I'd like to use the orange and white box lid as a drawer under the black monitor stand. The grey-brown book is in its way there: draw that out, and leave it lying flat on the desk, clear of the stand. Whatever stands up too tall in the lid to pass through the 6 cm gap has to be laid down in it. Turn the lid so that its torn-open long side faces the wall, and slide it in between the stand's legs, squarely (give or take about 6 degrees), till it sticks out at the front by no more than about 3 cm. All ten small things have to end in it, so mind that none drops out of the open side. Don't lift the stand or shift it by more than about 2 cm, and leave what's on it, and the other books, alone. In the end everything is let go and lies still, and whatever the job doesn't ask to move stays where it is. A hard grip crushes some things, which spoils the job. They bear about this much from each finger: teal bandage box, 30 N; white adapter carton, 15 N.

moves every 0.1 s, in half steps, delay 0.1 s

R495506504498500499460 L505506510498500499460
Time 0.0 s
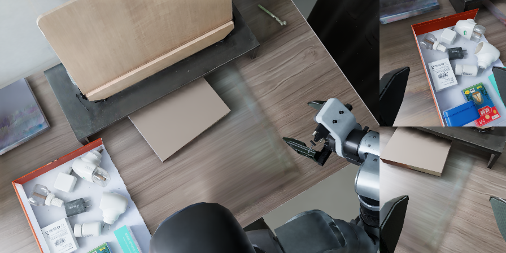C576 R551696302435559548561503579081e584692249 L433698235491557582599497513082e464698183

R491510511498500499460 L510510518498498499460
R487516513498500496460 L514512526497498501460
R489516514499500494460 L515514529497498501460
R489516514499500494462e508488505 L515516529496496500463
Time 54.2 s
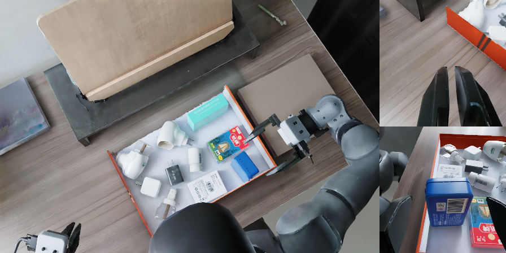C576 R534720287420532448446501584075e576676281 L444716254522557579597499474007e455679177

R501502503
R500502504
R498502506
R501502506
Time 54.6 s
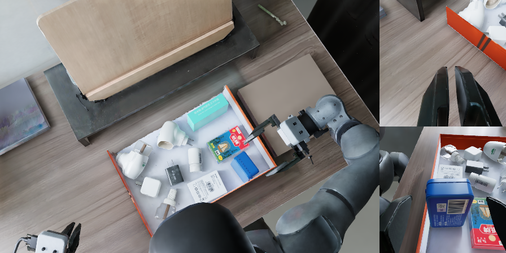C576 R534720287420531449446501584075e575676281 L444716254522557579597499474007e455679177

R502502504
hold
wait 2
R493506496500500500500
R488512492
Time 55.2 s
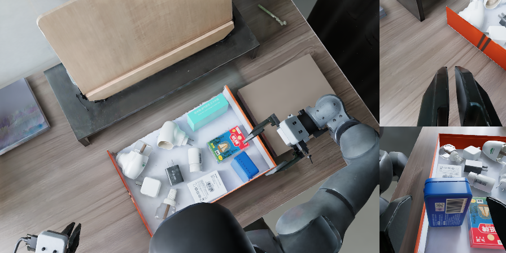C576 R534720287420531449447501585075e575676281 L444716254522557579597499474007e455679177

R488516490
R490514489
R490512489
R490512489
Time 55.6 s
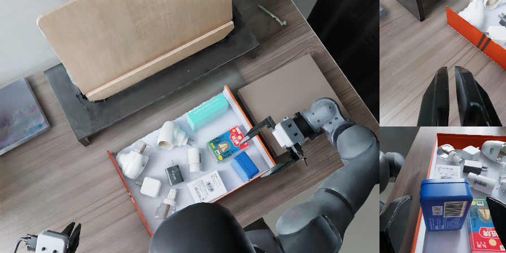C576 R532722287419531450448501585075e574678282 L444716254522557579597499474007e455679177

R490512489
R490510489
R490508489
R492508490
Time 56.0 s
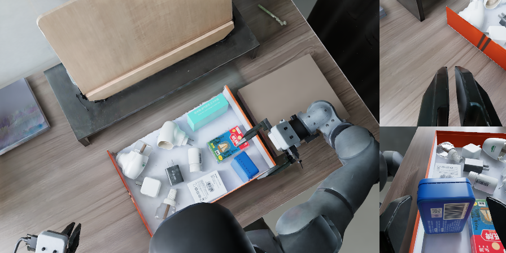C576 R530724286419532451448501585075e574678282 L444716254522557579597499474007e455679177

R493508488
R493506488
R495506490
R495504490
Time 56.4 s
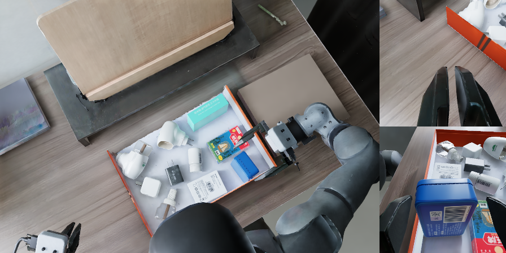C576 R529725285419532450448501585075e574679282 L444716254522557579597499474007e455679177

R495504492
R494506491
R494506491
R495504492
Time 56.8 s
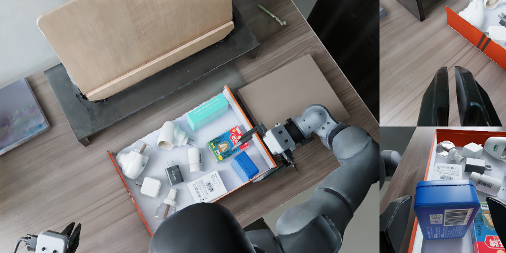C576 R528725284419532450448501585075e574679282 L444716254522557579597499474007e455679177

R499502494
R499502494500496500494
R499502494500496500494
R499502494500496500488
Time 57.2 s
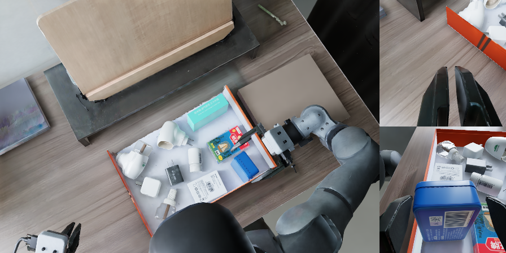C576 R527726284419531450447501585070e573679282 L444716254522557579597499474007e455679177

R500500496500498500488
R501500498500498500488
R500500500500500500488
R500500500500500500488
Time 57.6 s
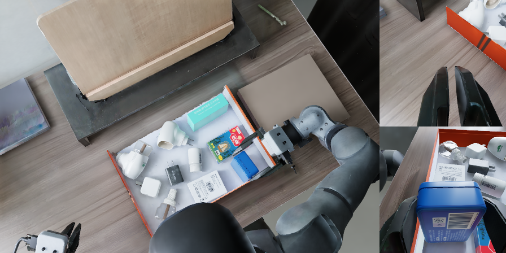C576 R528726283420532448446501584056e573679282 L444716254522557579597499474007e455679177

R500500500500500500490
R499500502500500500494
R500500500500500500494
R500492500500500500494
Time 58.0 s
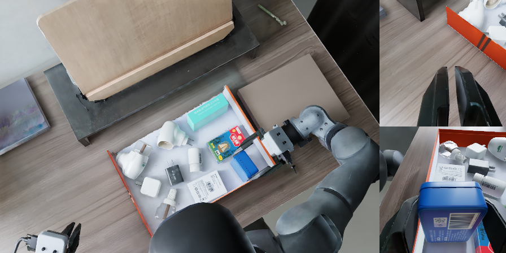C576 R528726283420531449446501584056e573679282 L444716254522557579597499474007e455679177

R500486500500500500504
R500486500
R498494499
hold
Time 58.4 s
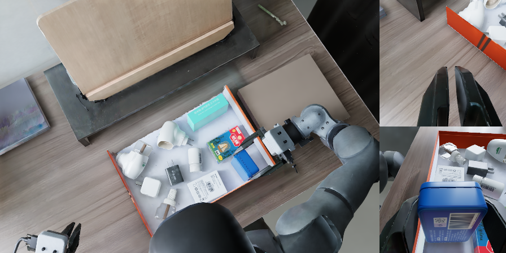C576 R528724283420532449446501584056e574677282 L444716254522557579597499474007e455679177

hold
hold
R497498501509502487500
R494498501516502475500
R497504493520500465500
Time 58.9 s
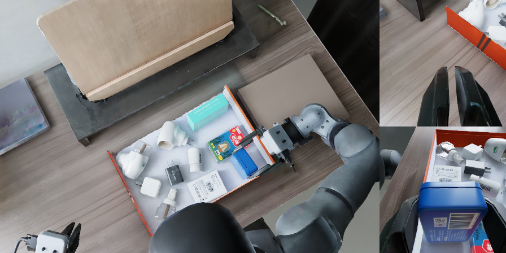C576 R527723285421540453448499585056e575673282 L444716254522557579597499474007e455679177

R495512485516498463500
R496514488518500461500
R495514490520500461500
R494516491520500461500
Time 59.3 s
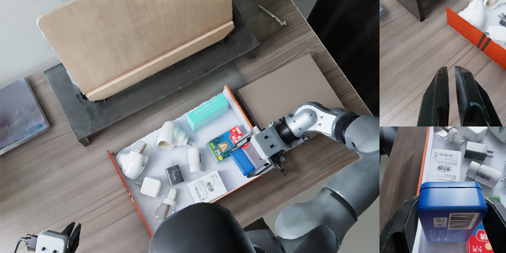C576 R527724285433562459448500586056e577662282 L444716254522557579597499474007e455679177

R493516493519500462500
R493516496521502464500
R495516497522502462500
R496518495522502462500
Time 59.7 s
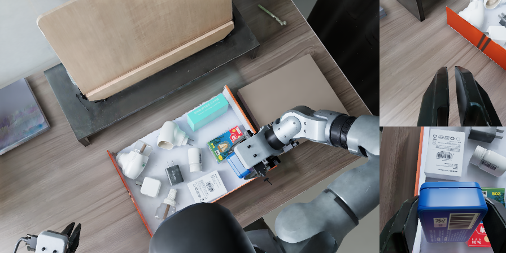C576 R525727284448580469449501586056e577657281 L444716254522557579597499474007e455679177

R496518495522502462500
R498520496522502462500
R497520498522500462500
R498522499522500462500
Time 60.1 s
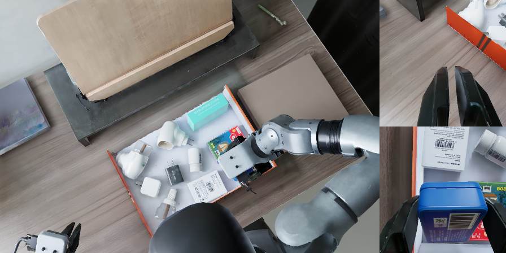C576 R524730284468593480449501586056e573658285 L444716254522557579597499474007e455679177

R502522501523502460500
R504522500523504460500
R506522502523504460500
R508522503522506462500
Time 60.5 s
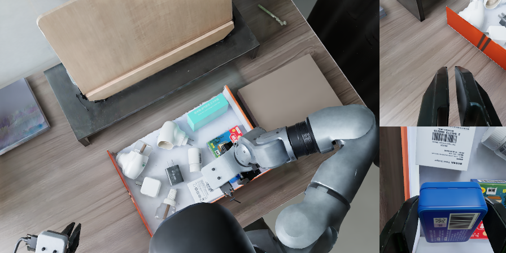C576 R523734283489599493448500586056e562664291 L444716254522557579597499474007e455679177

R508520503520504465500
R507514507517506473500
R509506508511504483500
R508500505504504493500
